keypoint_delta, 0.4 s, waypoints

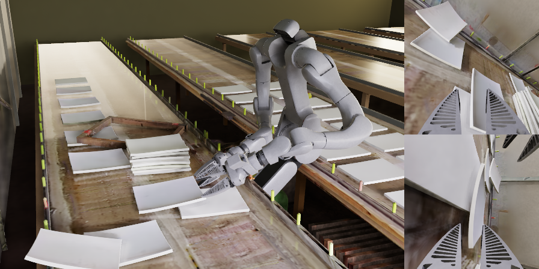R -13 836 1719, -79 31 -53, -26 -95 -17, 45. L 1 745 1466, -86 51 8, -29 -61 74, 61. Camera 875, 0 34 94, 100 0 0

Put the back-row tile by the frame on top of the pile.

R470497484507510500501503495 L500500499502503497499497504
